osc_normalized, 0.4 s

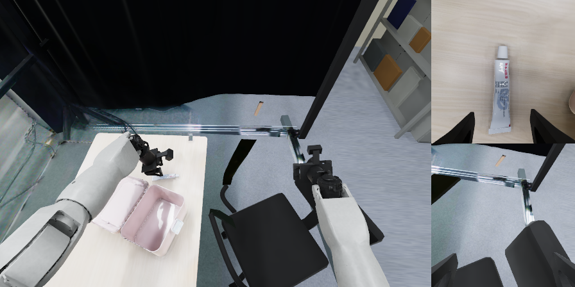R 597 -300 178, 78 -9 -62, 0 -99 14, 89. L 637 310 81, 2 -30 -95, -100 -10 1, 53. Base. Camera 159 59 910, 60 0 -80, 0 -100 -1

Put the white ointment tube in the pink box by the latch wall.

[0.000, 0.000, 0.000, 0.000, 0.000, 0.000, -0.98, -0.015, -0.032, -0.145, 0.025, 0.019, -0.042, -0.16, 0.000, 0.000, 0.000]
